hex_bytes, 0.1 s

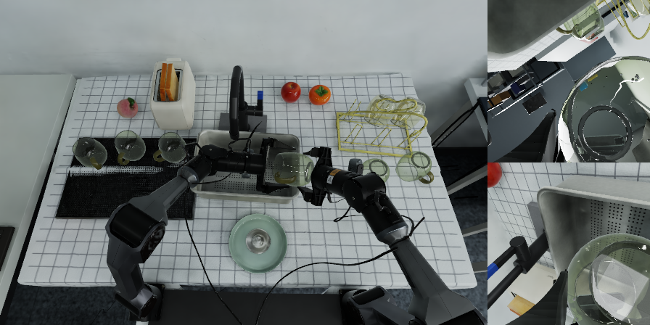R 150 711 304, -34 78 52, -14 51 -85, 85. L 104 729 327, 97 26 1, 14 -54 83, 98. Camera 937, -2 91 42, 100 2 0

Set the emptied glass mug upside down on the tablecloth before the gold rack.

8088047FB8008008008DF8017FF7F9800800800001
